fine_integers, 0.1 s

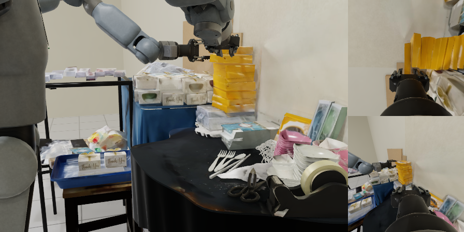R 609 -56 329, 58 72 -38, 78 -62 1, 25. L 771 321 328, 100 3 -1, -1 -1 -100, 46. Camera 118 -893 379, 35 91 -24, 93 -36 0
60949,-5552,32928,-20459,-9912,-13780,2533,77113,32121,32813,-12313,11923,-11895,4590

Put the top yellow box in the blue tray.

60954,-5554,32939,-20464,-9932,-13782,2602,77676,32345,32994,-12272,11916,-11886,4501
